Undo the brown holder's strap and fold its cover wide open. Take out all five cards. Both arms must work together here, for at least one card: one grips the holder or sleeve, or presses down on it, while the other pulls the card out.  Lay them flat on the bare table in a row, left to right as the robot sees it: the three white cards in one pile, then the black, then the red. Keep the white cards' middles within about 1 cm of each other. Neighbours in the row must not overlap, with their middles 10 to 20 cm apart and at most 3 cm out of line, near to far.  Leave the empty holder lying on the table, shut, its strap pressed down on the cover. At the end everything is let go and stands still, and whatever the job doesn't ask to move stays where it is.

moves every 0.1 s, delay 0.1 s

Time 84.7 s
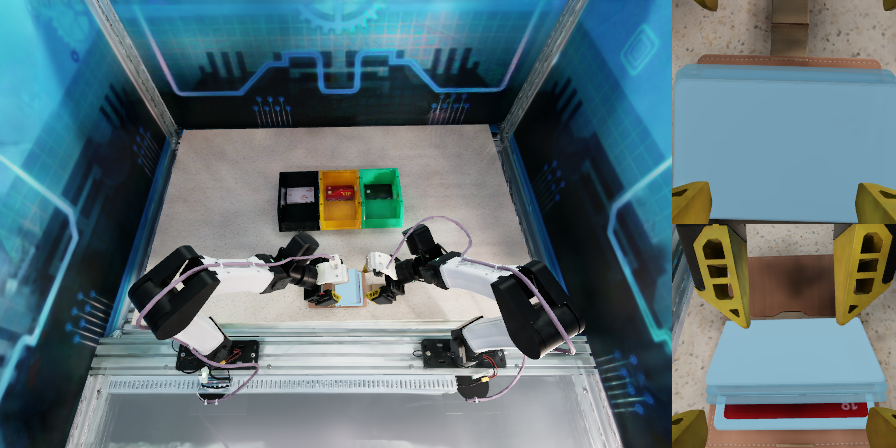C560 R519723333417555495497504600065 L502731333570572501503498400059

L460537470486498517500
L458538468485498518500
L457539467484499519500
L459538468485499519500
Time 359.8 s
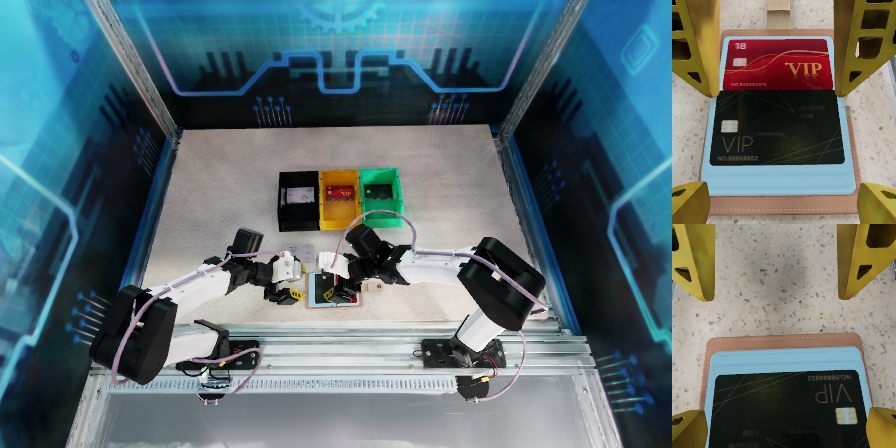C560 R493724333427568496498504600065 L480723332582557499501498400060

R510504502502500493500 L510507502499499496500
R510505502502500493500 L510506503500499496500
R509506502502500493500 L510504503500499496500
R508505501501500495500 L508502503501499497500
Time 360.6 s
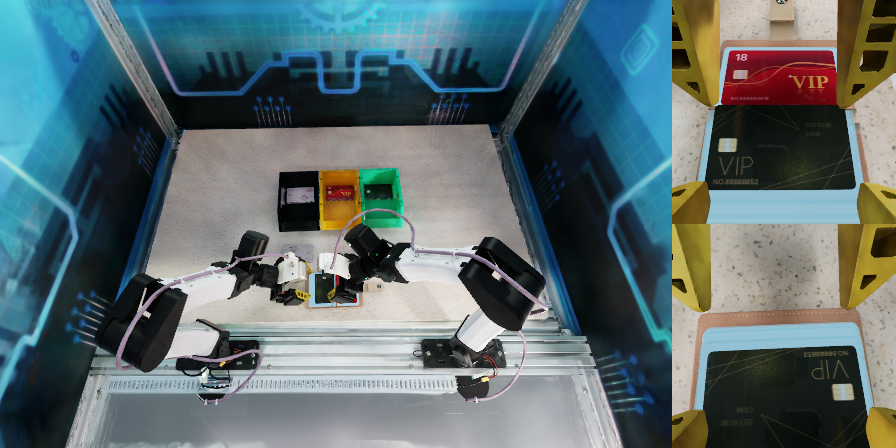C560 R495725334431572497499502600065 L484725333584554500501498400060

R506503500500499497500 L501502500
R506503500500500497500 L501502500
R505503500 L501502500
R505503500 L501502500
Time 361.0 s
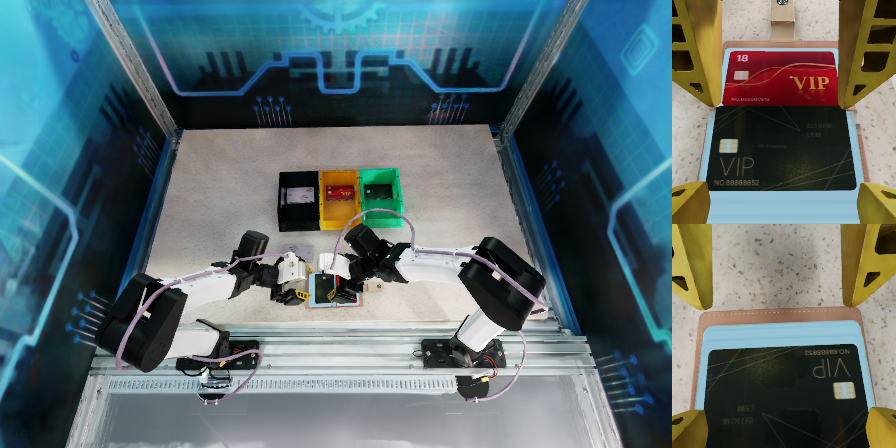C560 R495725334431573497498502600065 L484724333584554500502498400060

R505503501 L501502500
R505503501 L501502500
R505503501 L501502500
R505503500 L501502499
R505503500
R504502500
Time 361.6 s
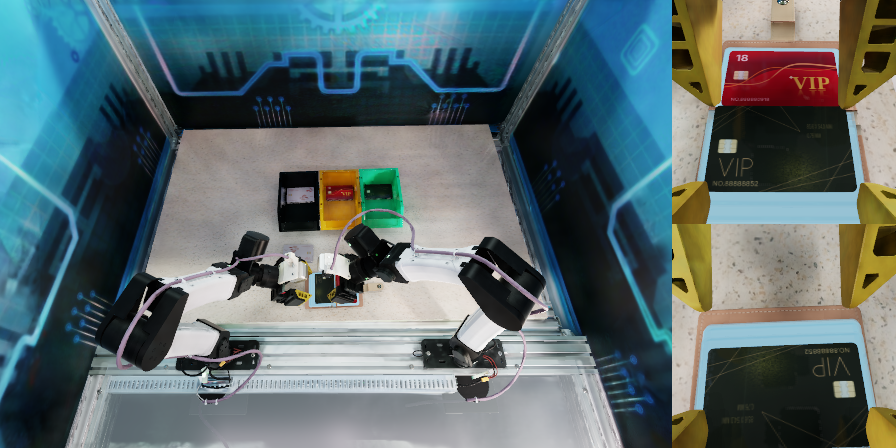C560 R495726334432573497499502600065 L484725333584554500502497400060

R504502500
R504502500
R504502500
R504502500
R504502500
R503501500
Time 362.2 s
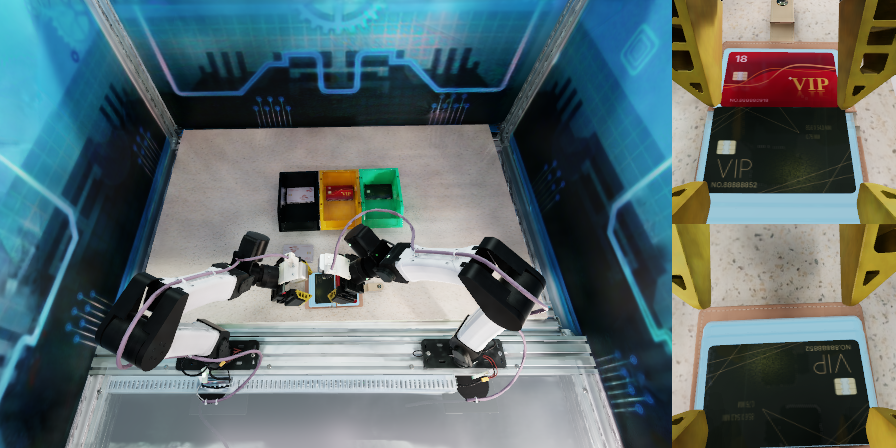C560 R496726334432574497498502600065 L484725333585553500502497400060

R502500501
hold
hold
R500499502
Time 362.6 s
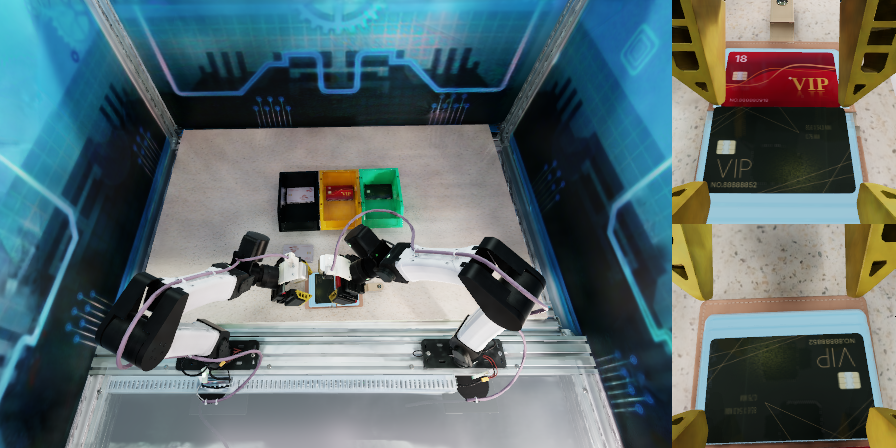C560 R496726334433574497498503600065 L484725333584553500502497400060

R501501502501500501525 L504504502501500499519
R501503503502499502525 L508508503503499498519
R502504503503499503513 L512510505504499498510
R501506503503498503500 L513507509507498497500
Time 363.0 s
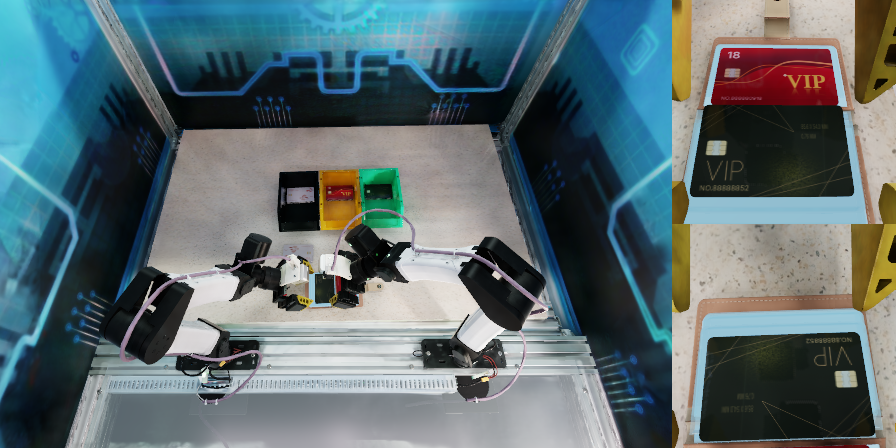C560 R496726335433574498498501600090 L486729331585553498500496400078

R502508500502498503500 L510504512506497498500
R502510498500499501500 L505504510504497499500
R503511496 L502504508502497500500
R503511495 L500506505500498501500
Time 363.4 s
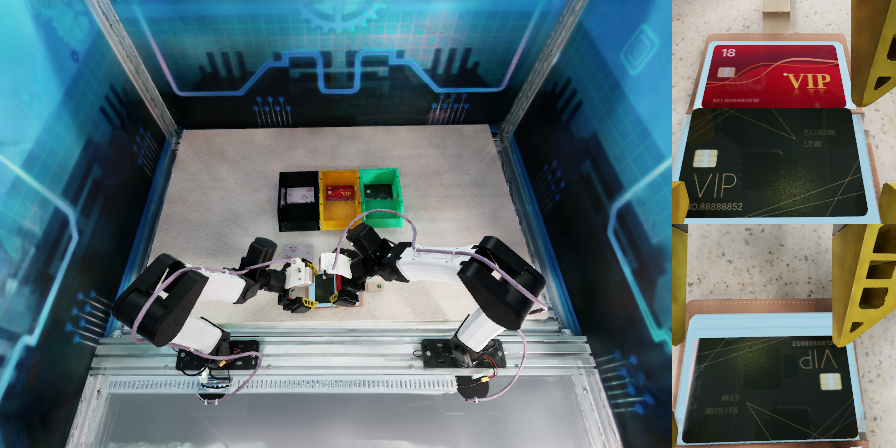C560 R496727336432573499497499600090 L488731332585552500502498400078

R503509495 L499505503
R503509495 L499505502499498501500
R503508495 L498507501498498502500
R503509495 L497509500497498503500
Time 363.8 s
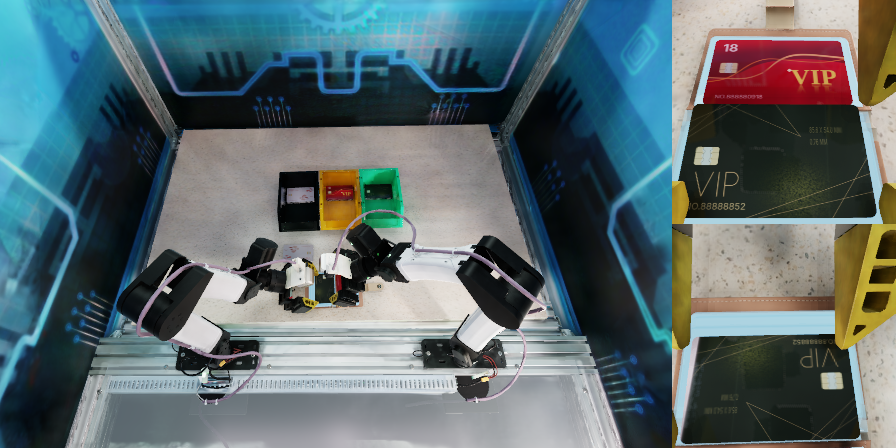C560 R496727336432573499497499600090 L488732333585552500502498400078

R503509495 L496511498496499504500
R503509495 L496511497495499504500
R503508495 L496511497495499504500
R503508495 L495510497495498504500
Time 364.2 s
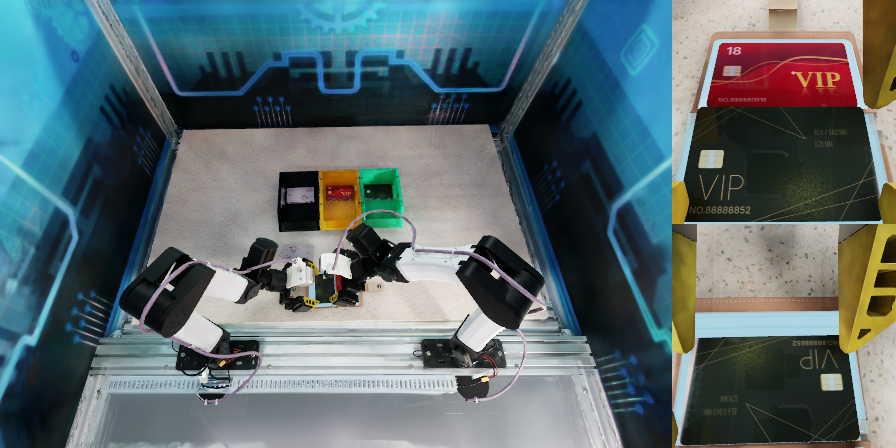C560 R496727336432573499497499600090 L488732333586551500501498400079

R503508495 L495510497495498505500
R503508495 L495511497495498505500
R503508495 L495511497495498505500
R502507496 L495511497495498505500
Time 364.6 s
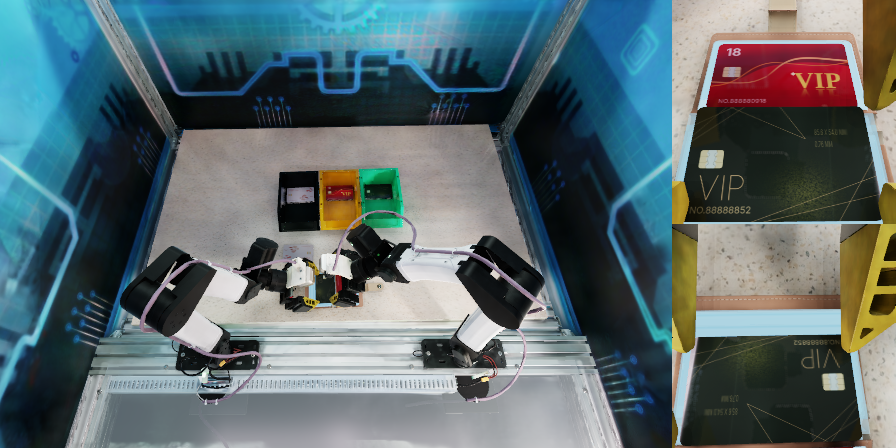C560 R497728335432573499497499600090 L488732333586551500501498400079

R500504497 L495510497495498505500
L495510497495498505500
R499499499 L495510497495498505500
L495510497496498504500
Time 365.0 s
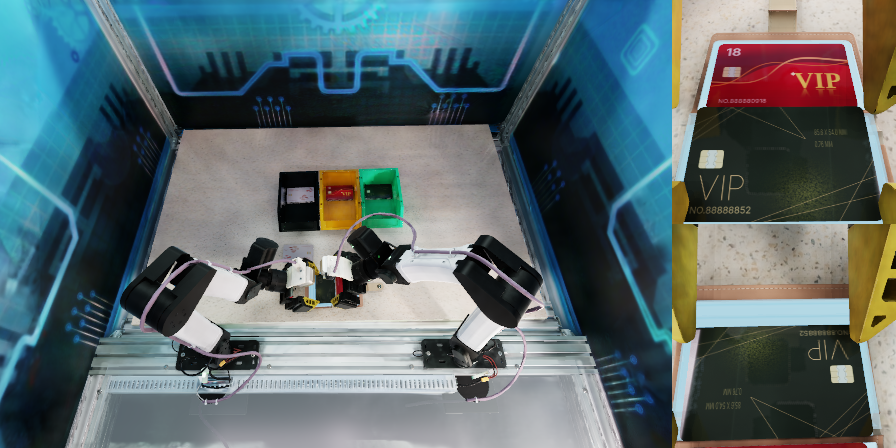C560 R497729335432573499497499600090 L488732333586551500501498400079

R500500498 L495510498496498504500
R500500498 L495510497495498504500
R500500498 L494510497495498505500
R500500498 L494510497495498505500
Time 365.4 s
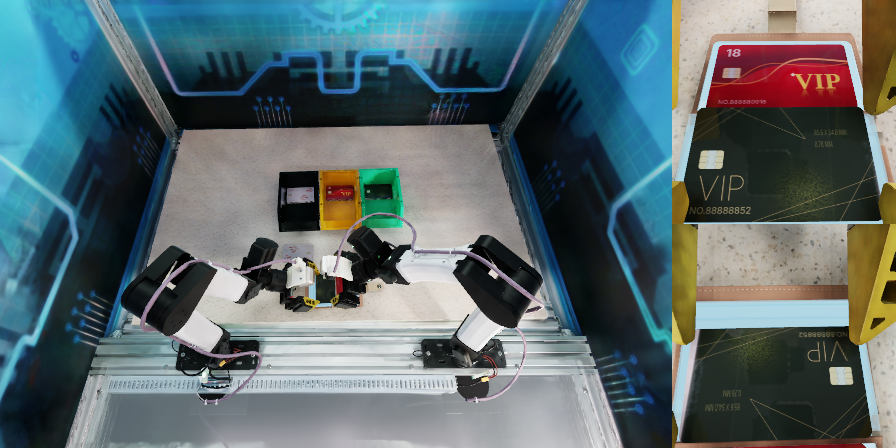C560 R497729335432573499497499600090 L489732333586551500501499400079

R500500498 L494510497495498505500
L495510497496498505500
R499499498 L495510497496498505500
R499499498 L495510498496498505500
R499499498 L495510498496498505500
L495510497496498505500
L495509498496498505500
L495510497496498505500
R499499498 L493514496494497506500
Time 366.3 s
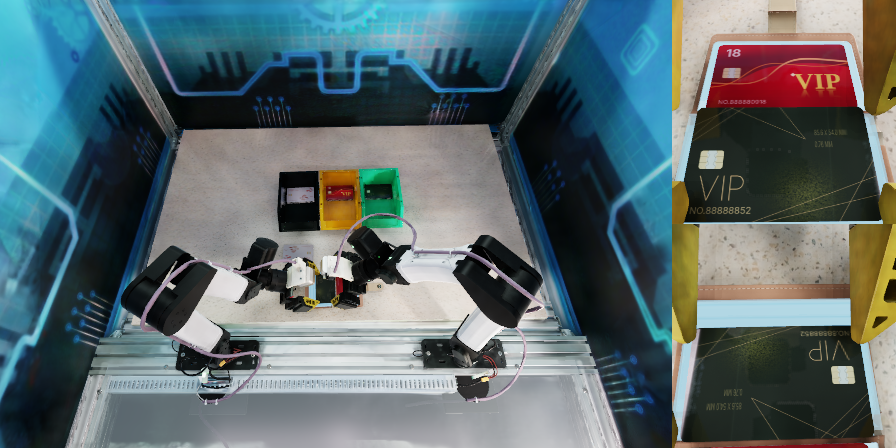C560 R497729335432573498497499600090 L489732333586551500501499400079

R499499498 L491517495493497508500
L491517494493497508500
R499500499 L489520493492496509500
R498499498499499500500 L488522492491496510500
R498499498 L487522491491496510500
R498500498 L486525490490496511500
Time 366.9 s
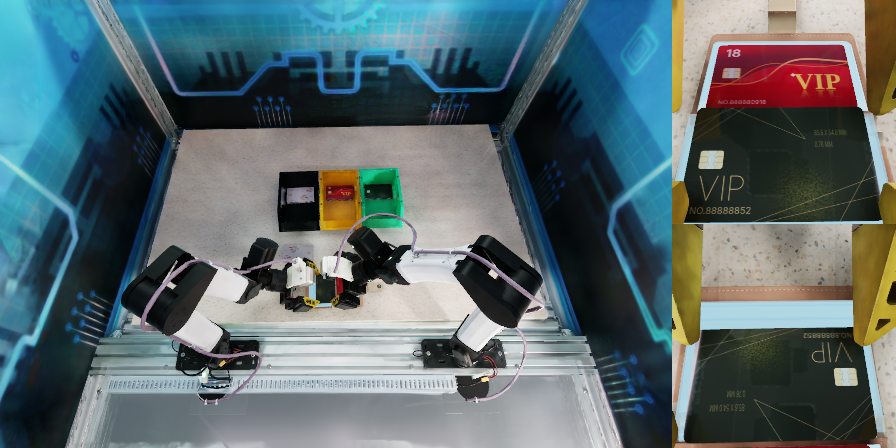C560 R497729334432573498496500600090 L489732333586551500501498400079

R499501499 L484527489489495512500
R499502499 L484528488489495513500
L483528488489495513500
L483528489489495513500
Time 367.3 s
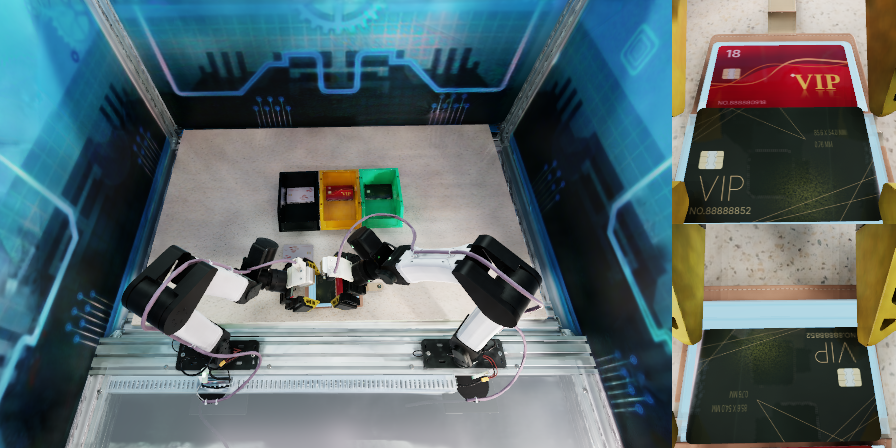C560 R497730334432573497496501600090 L489732333586551500501498400079

L483528488489495513500
L483528488489495513500
L483528488489495513500
L483528488489495513500
L483528488489495513500
R499498500 L483528488489495513500
L483528488489495513500
L483528488489495513500
L483528488489495513500
L483528488489495513500
L483528488489495513500
L484527488489495513500
L483528488489495513500
L483528489489495513500
L483528489489495513500
L483528488489495513500
L483528488489495513500
L484528488489495513500
L483528488489495513500
L483528488489495513500
L483528489489495513500
L483528488489495513500
L483527488489495513500
R499501501 L483528488489495513500
R500502501499500499500 L483528488489495513500
R500504501 L483528488489495513500
R500506500 L483528488489495513500
R502509498498500497500 L483528488489495513500
R502511497497500497500 L483528488489495513500
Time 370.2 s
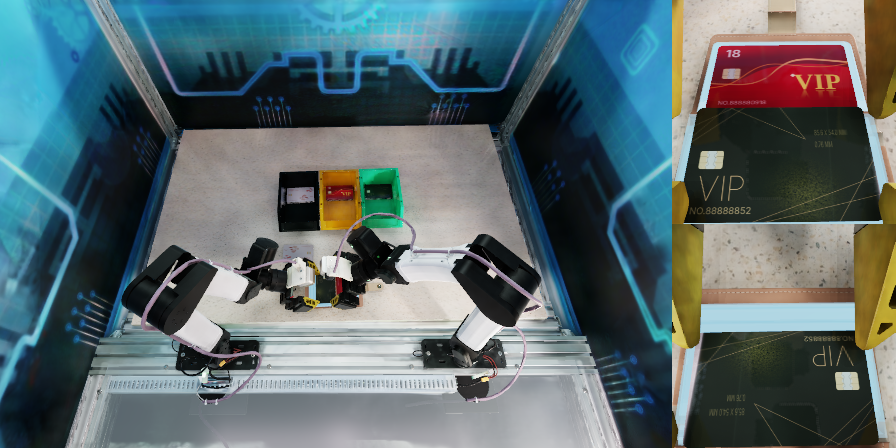C560 R497729334432573497496500600090 L489732333586551500501498400079

R502511498497500497500 L483528488489495513500
R502509498498500497500 L483528488489495513500
R502507498 L483528488489495513500
R502506498 L483528488489495513500
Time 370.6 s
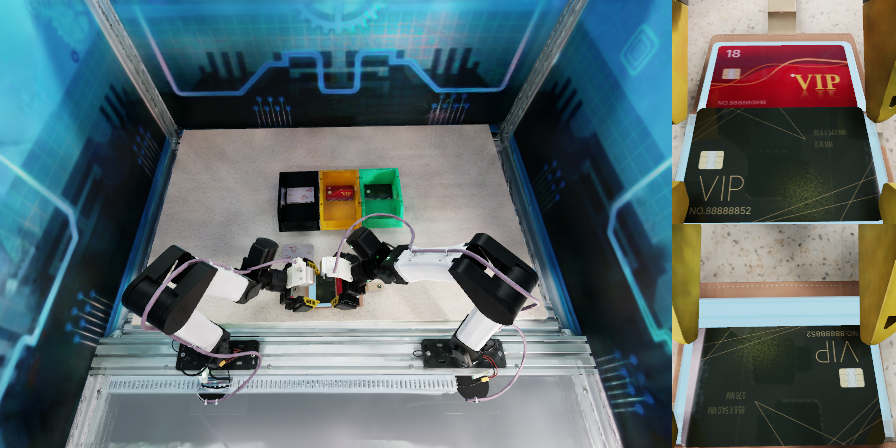C560 R497730334432574497496501600090 L489732333586551500501499400079

R502506499 L483528488489495513500
R502506499 L483528488489495513500
R502507499 L483528488489495513500
R502507499 L483528488489495513500
R503507498 L483528488489495513500
R503507498 L483528488489495513500
R503507498 L483528488489495513500
R503507498 L483528488489495513500
R503507498 L483528488489495513500
R503507498 L483528488489495513500
R502506499 L483528488489495513500
R502505499 L483528488489495513500
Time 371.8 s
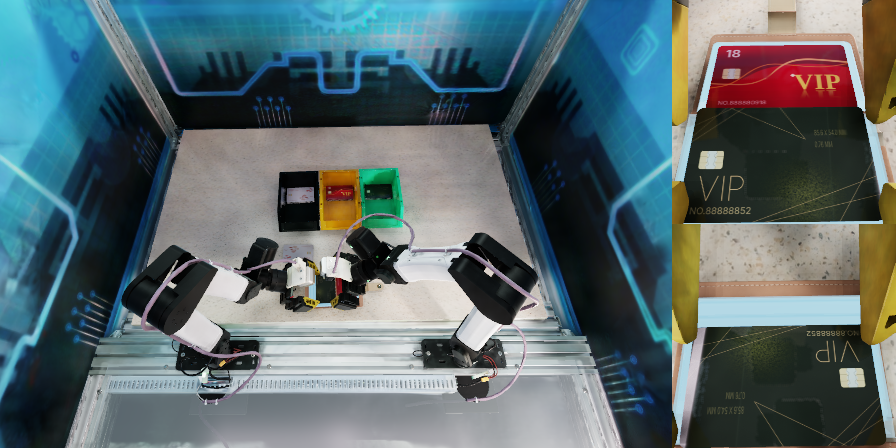C560 R497731334433574496496501600090 L489732333586551500501499400079

R502505499 L483528488489495513500
R502505499 L483528488489495513500
R502505499 L483528488489495513500
R502505499 L483528488489495513500
R503499499500500500500 L483528488489495513500
R504494500501500501500 L483528488489495513500
R503493500502500502500 L483528488489495513500
R502492499 L483528488489495513500
R503493499 L483528488489495513500
R503494498 L483528488489495513500
R503495498 L483528488489495513500
R503496498501499501500 L483528488489495513500
R503496498 L483528488489495513500
R503495498 L483527488489495513500
R503496498 L483528488489495513500
R503495498 L483528488489495513500
R503495498 L483528488489495513500
R503495498 L483528488489495513500
R503495498 L483528488489495513500
R503495498 L483528488489495513500
R503496498 L483528488489495513500
R502496498 L483528488489495513500
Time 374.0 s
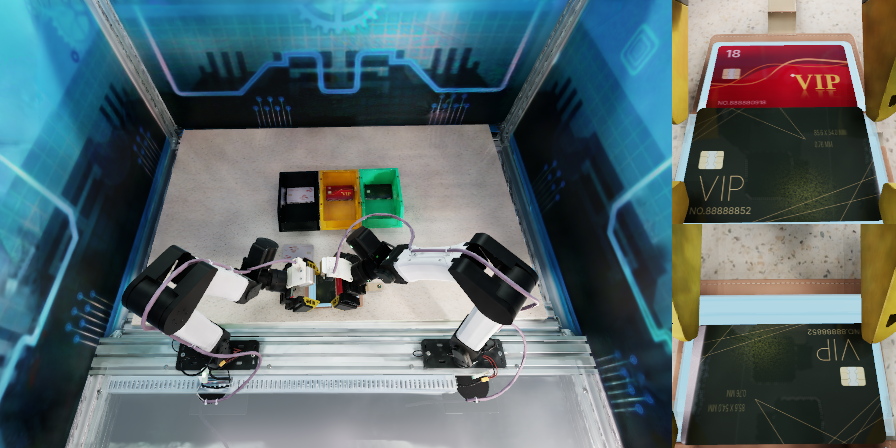C560 R497730334433574496495501600090 L489732333586551500501499400079

R502498499 L483528489489495513500
R502499499 L483527488489495513500
R502499499 L483528488489495513500
L483528488489495513500
L483528488489495513500
L483528488489495513500
L483528488489495513500
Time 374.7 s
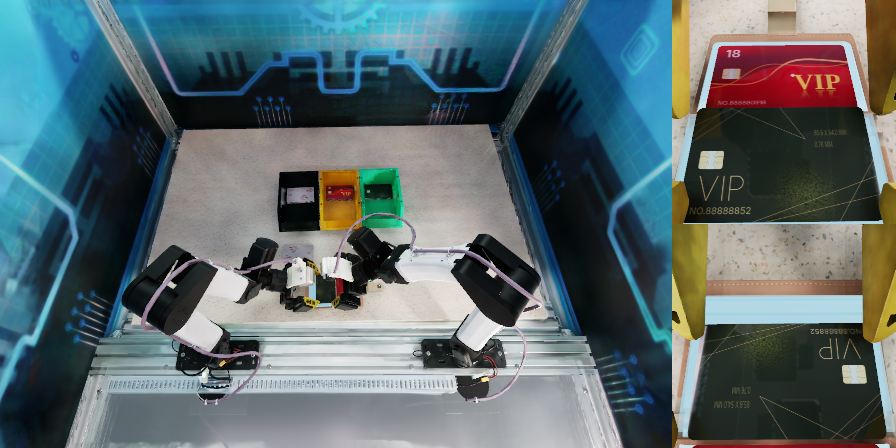C560 R498730334433574496495501600090 L489732333586551500501499400079

L483528488489495513500
L483528488489495513500
L483528488489495513500
L483528488489495513500
R498499502 L483528488489495513500
R497499502 L483528488489495513500
R496499503 L483528488489495513500
R496499503 L483528488489495513500
R496499503 L483528488489495513500
R496499503 L483528488489495513500
R496499503 L483528488489495513500
R496499503 L483528488489495513500
R496499503 L483528488489495513500
R496499503 L483527488489495513500
R496499503 L483528488489495513500
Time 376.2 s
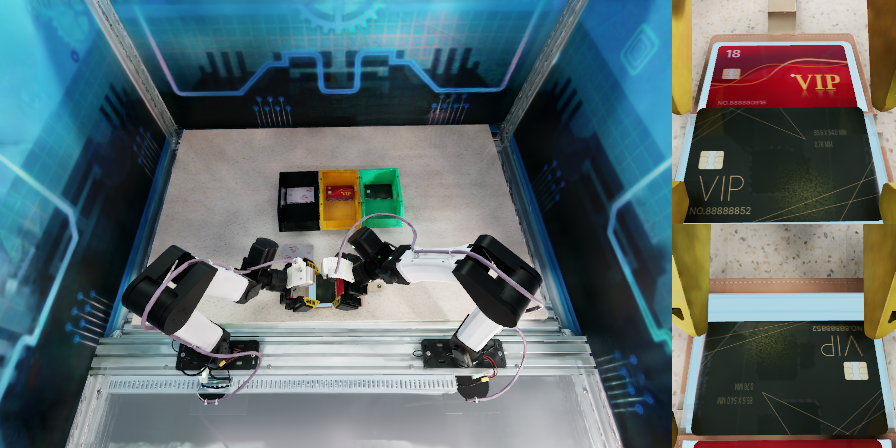C560 R498730334432574496495501600090 L489732333586551500501499400079

R497500502 L483528488489495513500
R498501501 L483528488489495513500
R499503500 L483528488489495513500
R500503500 L483528488489495513500
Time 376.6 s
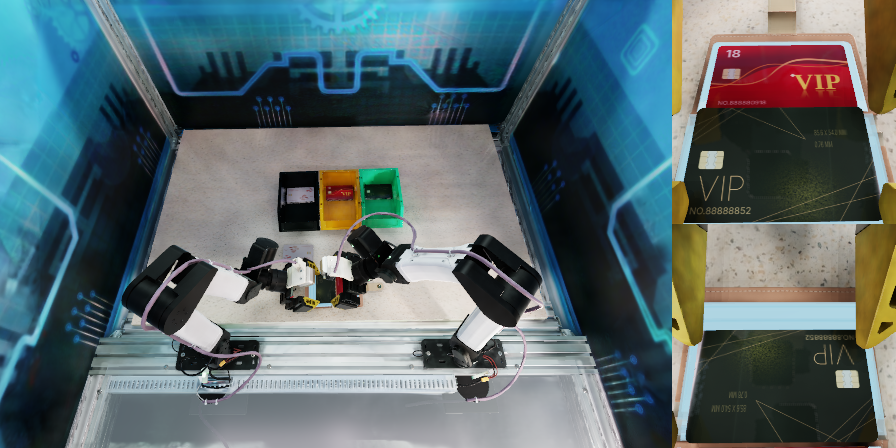C560 R497729334432573497495500600090 L489732333586551500501499400079

R499503500 L483528488489495513500
R500502500 L483528488489495513500
R499502500 L483528488489495513500
R500502500 L483528488489495513500
R500502500 L483528488489495513500
R500502500 L483528488489495513500
R500502500 L483528488489495513500
R500502500 L483528488489495513500
R500502500 L483528488489495513500
R500502500 L483528488489495513500
L483528488489495513500
L483528488489495513500
L483528488489495513500
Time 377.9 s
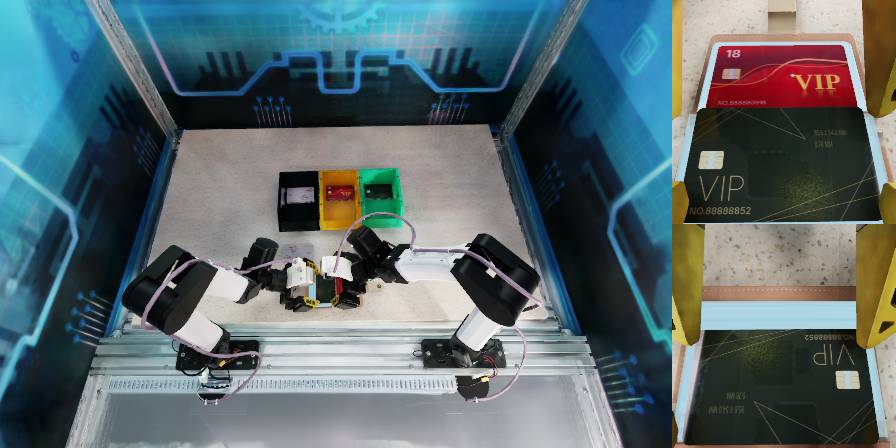C560 R497730334432573496495501600090 L489732333586551500501499400079

R501502499 L483528488489495513500
R502504498499500499500 L483527488489495513500
R502505498 L483528488489495513500
R503506498499500498500 L483528488489495513500
R503507498 L483528488489495513500
R503507497499500498500 L483528488489495513500
R503506498 L483528488489495513500
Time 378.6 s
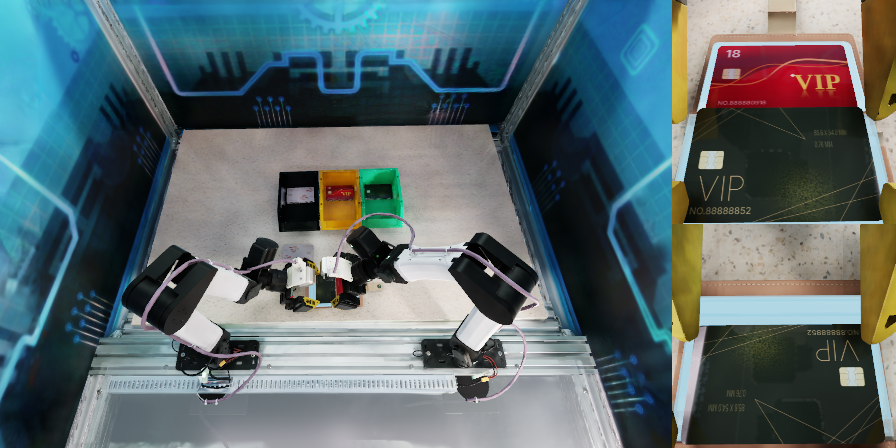C560 R497731334433574496495502600090 L489732333586551500501499400079

R502505498 L483528488489495513500
R502504498 L483528488489495513500
R502504498 L483528488489495513500
R502504498 L483528488489495513500
R502504498 L483528488489495513500
R502504498 L483528488489495513500
R502504498 L483528488489495513500
R503504498 L483528488489495513500
R503504499 L483528488489495513500
R503504499 L483528488489495513500
R503504499 L483528488489495513500
R503504498 L483528489489495513500
R503504498 L483528488489495513500
R503504498 L483528488489495513500
R503504499 L483528488489495513500
R503504499 L483528488489495513500
R503504498 L483528488489495513500
R502504498 L483527488489495513500
R502504498 L483528488489495513500
R503504499 L483528488489495513500
R503504499 L483528488489495513500
R503504499 L483528488489495513500
R503504498 L483528488489495513500
R505505498499501498500 L483528488489495513500
R506507497499501497500 L483528488489495513500
R508509496498502496500 L483528488489495513500
R510511495498502495500 L483528488489495513500
R512512494498503495500 L483528488489495513500
R514514494498503494500 L483528488489495513500
R514514494498503494500 L483528488489495513500
R514514494498503493500 L483528488489495513500
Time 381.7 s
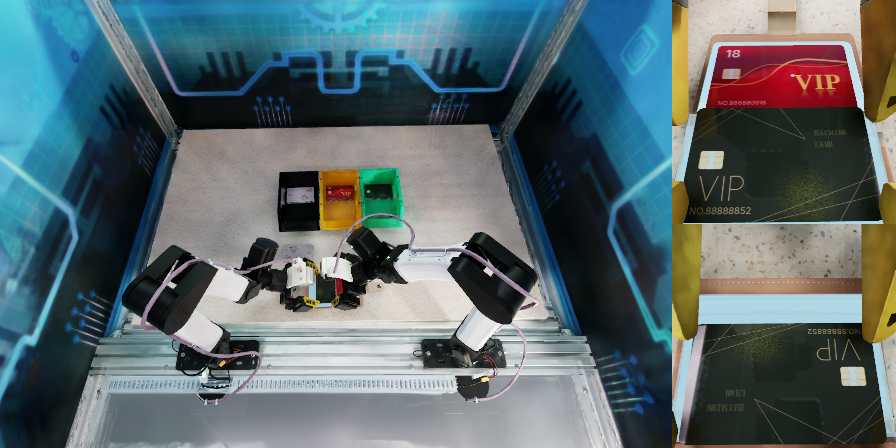C560 R497731334432574496495501600090 L489732333586551500501498400079

R515514494498503493500 L483528488489495513500
R514514494498503493500 L483527488489495513500
R514513494498503493500 L483527488489495513500
R515513494498503493500 L483528488489495513500
R514513494498503493500 L483528488489495513500
R514514494498503493500 L483528488489495513500
R509507497500502497500 L483528488489495513500
R503501500501502500500 L483527488489495513500
R502497501502502501500 L483527488489495513500
R502493501503502501500 L483528488489495513500
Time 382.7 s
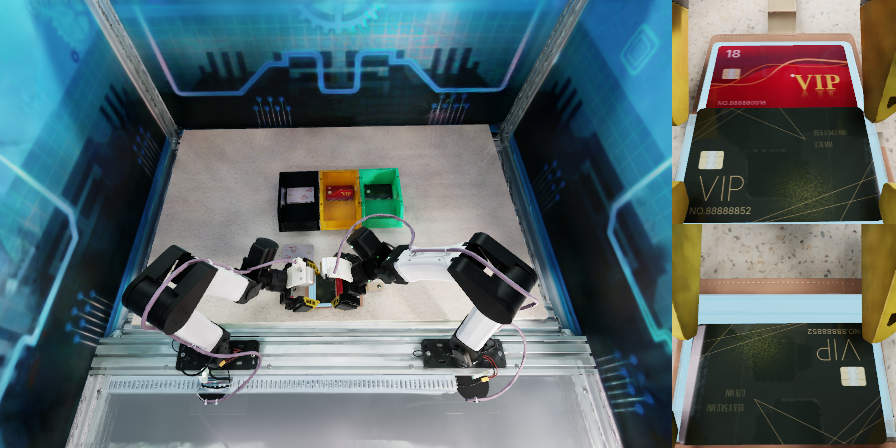C560 R497731334432573496495501600090 L489732333586551500501498400079

R502492502503502502500 L483528488489495513500
R501491502503502502500 L483527489489495513500
R502492501503502502500 L483528488489495513500
R502494501503502501500 L483528488489495513500
R502495501502502501500 L483527488489495513500
R502496501 L483527488489495513500
R502496501 L483528488489495513500
R502496501 L483528488489495513500
R502496501 L483528488489495513500
R502496501 L483528488489495513500
R502496501 L483528488489495513500
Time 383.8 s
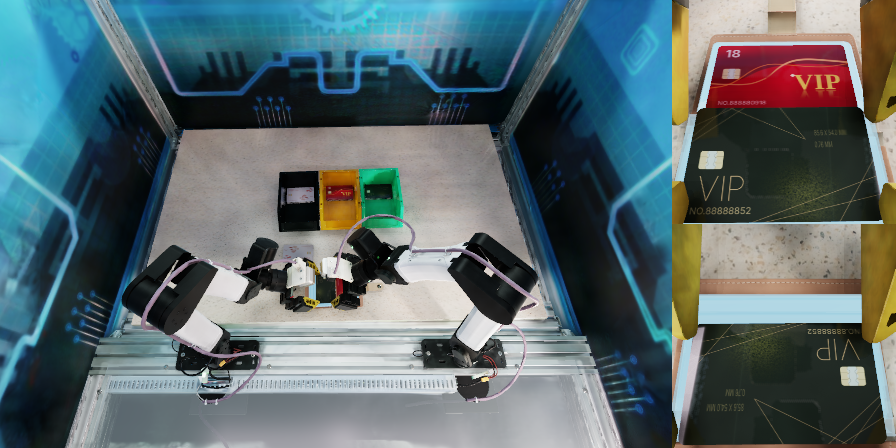C560 R497731334432573497495500600090 L489732333586551500501499400079

R502496501 L483528488489495513500
R501496501 L483528488489495513500
R499496501 L483528488489495513500
R499497501 L483528488489495513500
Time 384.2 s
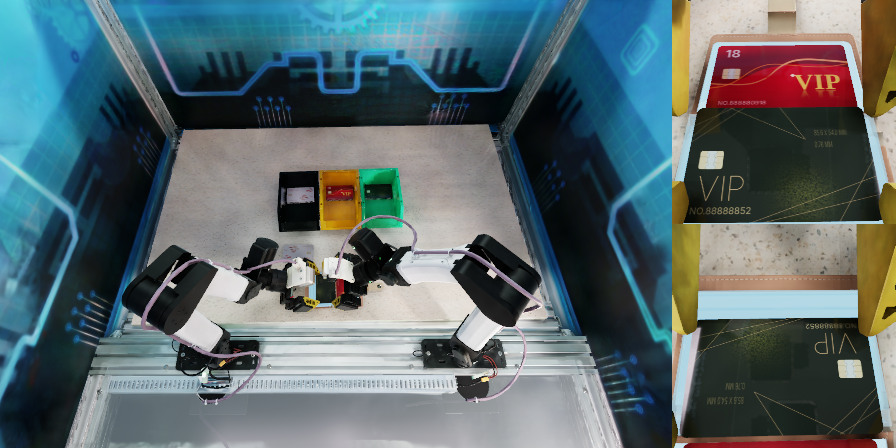C560 R498730334432573499497499600090 L489732333586551500501499400079

L483528488489495513500
L483528488489495513500
L483527488489495513500
L483528488489495513500
L483528488489495513500
L483528488489495513500
L483528488489495513500
L483528488489495513500
R499499499 L483528488489495513500
R499500498 L483528488489495513500
R499500497 L483528488489495513500
R499501497500499500500 L483527489489495513500
R499501497 L483528488489495513500
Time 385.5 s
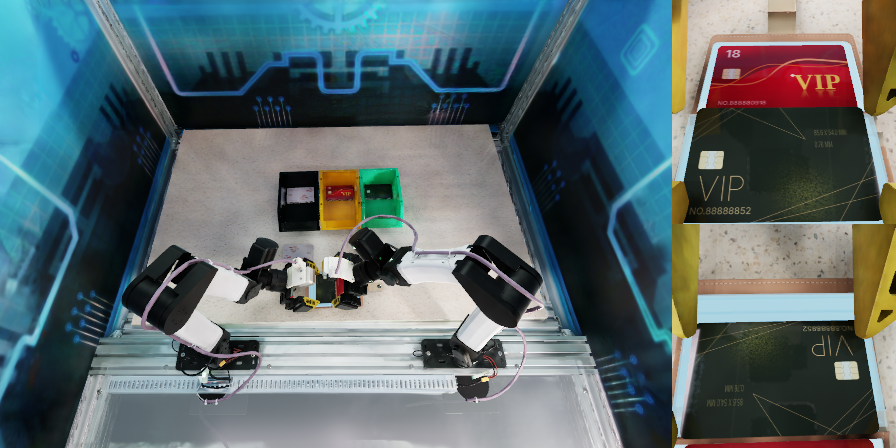C560 R498730334432573499497499600090 L489732333586551500501499400079

R499501498 L483528488489495513500
R499501498 L483527488489495513500
R500501498 L483527488489495513500
R499501498 L483528488489495513500
R500501498 L483528488489495513500
R500501498 L483528488489495513500
R499501498 L483528488489495513500
R500501498 L483528488489495513500
R500501498 L483528488489495513500
R500501498 L483527488489495513500
R500501498 L483528488489495513500
R500501498 L483528488489495513500
R500501498 L483528488489495513500
R500501498 L483528488489495513500
L483528488489495513500
L483528488489495513500
L483528488489495513500
L483528489489495513500
L483528488489495513500
L483527488489495513500
L483528488489495513500
R500502500 L483528488489495513500
R500503500499500499500 L483528488489495513500
R500505499 L483528488489495513500
R500506499499500498500 L483528488489495513500
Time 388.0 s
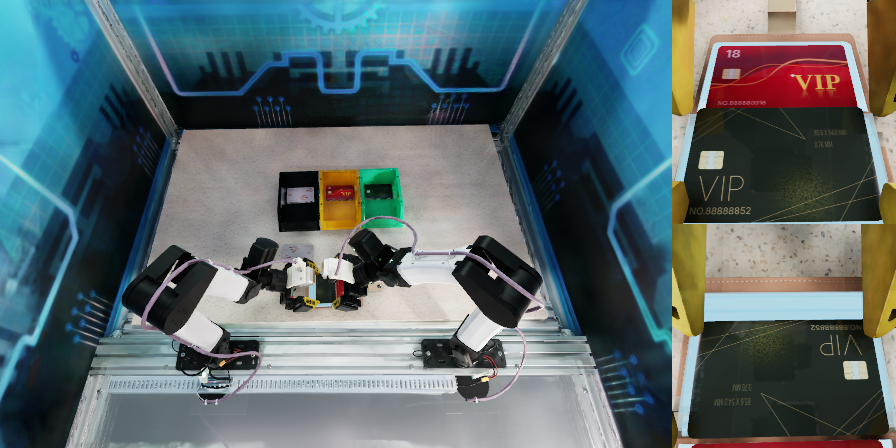C560 R498730333432573498496499600090 L489732333586551500501499400079

R500506499 L483528488489495513500
R501506500 L483528488489495513500
R501506501 L483528488489495513500
R501506501 L483528488489495513500
R501506501 L483528488489495513500
R501506501 L483527489489495513500
R501506501 L483528488489495513500
R501506501 L483528488489495513500
R501505501 L483528488489495513500
R501504501 L483527488489495513500
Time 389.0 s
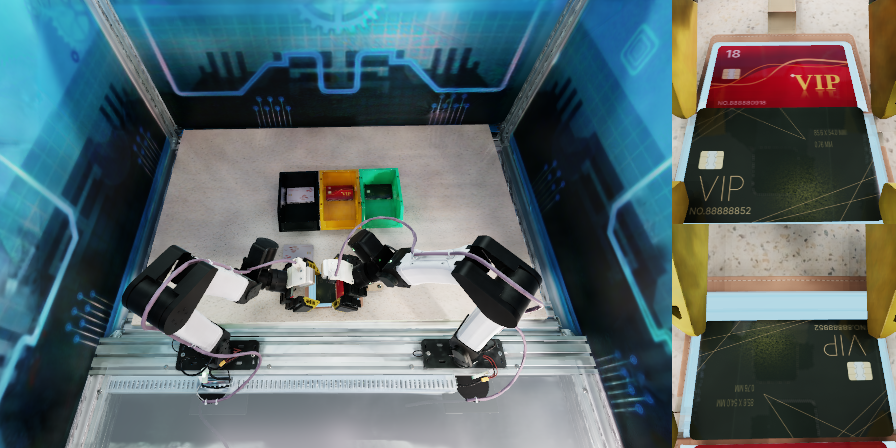C560 R498731333432574498496499600090 L489732333586551500501499400079

R500502501 L483528488489495513500
R500502501 L483528488489495513500
R500502501 L483528488489495513500
R500502501 L483528488489495513500
R500502501 L483528488489495513500
R500502501 L483528488489495513500
R500502501 L483528488489495513500
R502504500498501498500 L483528488489495513500
R504506500498501497500 L483528488489495513500
R505508500497502496500 L483528488489495513500
R507510500497503495500 L483528488489495513500
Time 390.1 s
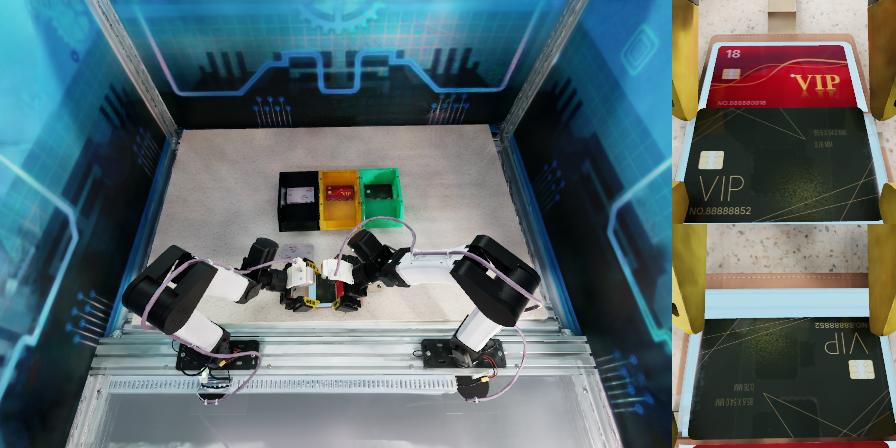C560 R498731333433574497496500600090 L489732333586551500501499400079

R507510499497503496500 L483528488489495513500
R507510499497503496500 L483528488489495513500
R507510499497503496500 L483527488489495513500
R507510499497502496500 L483527488489495513500
R507510499497502496500 L483528488489495513500
R506510499497502496500 L483528488489495513500
R506510498497502496500 L483528488489495513500
R506510499497502496500 L483528488489495513500
R507510499497502496490 L483528488489495513500
R507510499497502496490 L483528488489495513500
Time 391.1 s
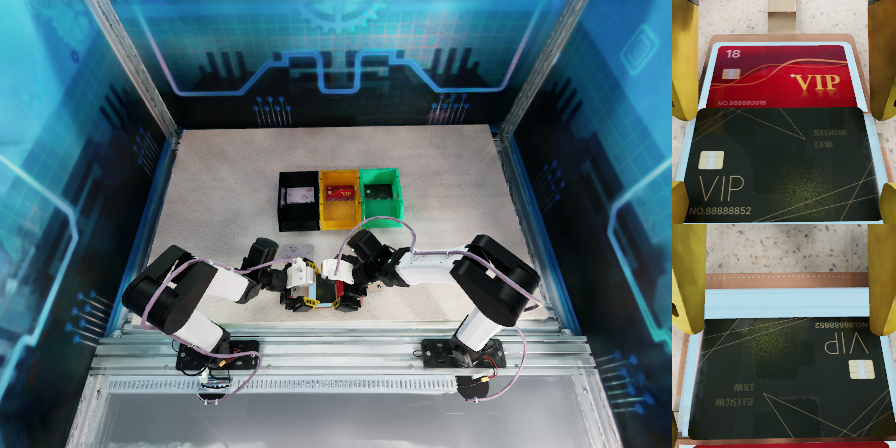C560 R498731334433574498497500600086 L489732333586551500501499400079

R507510497497502496494 L483528488489495513500
R507510497498502496500 L483528488489495513500
R507510498498502496500 L483528488489495513500
R507510498498502496500 L483528488489495513500
R507510497497502496507 L483528488489495513500
R507510497497502496500 L483527488489495513500
R507510497497502496500 L483528488489495513500
R507510497497502496500 L483528488489495513500
R507510498498502496500 L483528488489495513500
R507510498498502496500 L483528488489495513500
R507510498497502496500 L483528488489495513500
R507510497497502496500 L483528488489495513500
R507510497497502496500 L483528488489495513500
R507510498498502496500 L483528488489495513500
R507510498497502496500 L483528488489495513500
R507510498497502496500 L483528488489495513500
R506508498498501497500 L483527488489495513500
R504505499499501498500 L483528488489495513500
R503503500 L483528488489495513500
R502501500500501500500 L483528488489495513500
R503501501 L483528488489495513500
R504501501 L483528488489495513500
R503501500 L483528488489495513500
R503501499 L483528489489495513500
R503501499 L483528488489495513500
R503501500 L483528488489495513500
R503501500 L483527488489495513500
R503501500 L483528488489495513500
R503501500 L483528488489495513500
R503501499 L483528488489495513500
R504501499 L483528488489495513500
R506501500 L483528488489495513500
R507500500 L483527488489495513500
R509500500 L483528488489495513500
R510500500 L483528488489495513500
R512500500 L483528488489495513500
R513500500 L483528488489495513500
R514500500 L483528488489495513500
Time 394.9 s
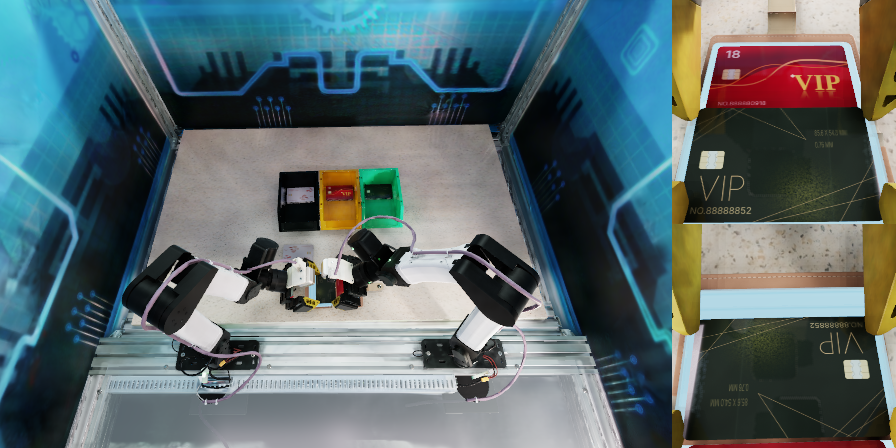C560 R498731334432574497497501600084 L489732333586551500501499400079

R514500500 L483528488489495513500
R513500499 L483528488489495513500
R513500499 L483528488489495513500
R513500499 L483528488489495513500
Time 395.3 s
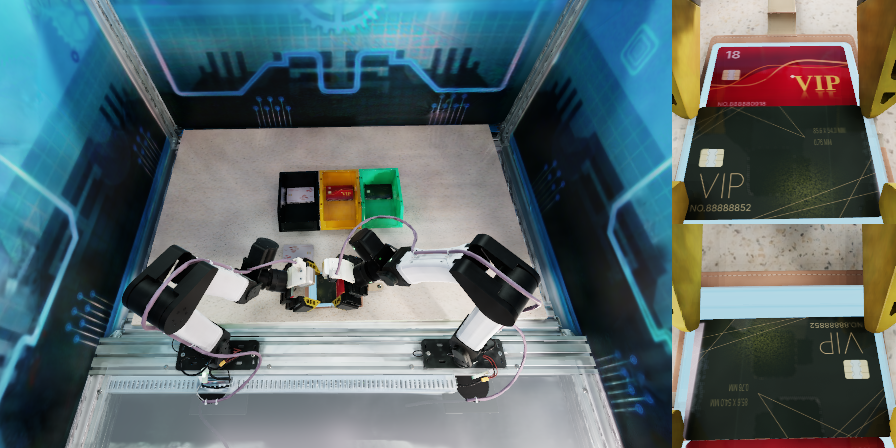C560 R498731334432573497496500600084 L489732333586551500501499400079

R512500499 L483528488489495513500
R512500499 L483528488489495513500
R512500499 L483528488489495513500
R512500499 L483528488489495513500
R512500499 L483528488489495513500
R511500499 L482528488489495513500
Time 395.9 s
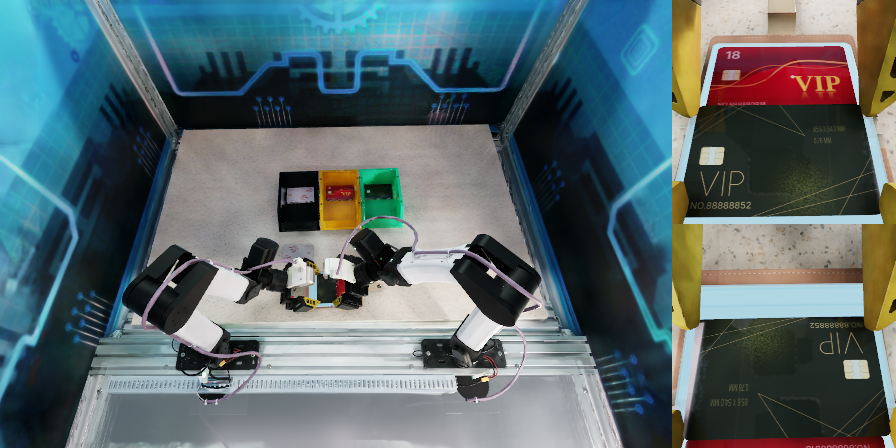C560 R500731334432573498497500600084 L489732333586551500501499400079

R508500499 L482528488489495513500
R506500499 L482527488489495513500
R505500499 L482528488489495513500
R505500499 L482527488489495513500
